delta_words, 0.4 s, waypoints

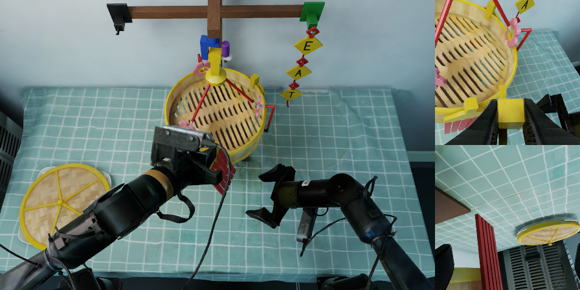R 88 759 212, -69 71 17, -38 -15 -91, 93. L -30 574 245, 51 56 65, 86 -34 -38, 17. Camera 949, -1 91 41, 100 1 0

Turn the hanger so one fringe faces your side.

R right 2 away 1 tipright 1 open 1 L left 68 up 106 away 41 tipaway 9 tipleft 4 close 15
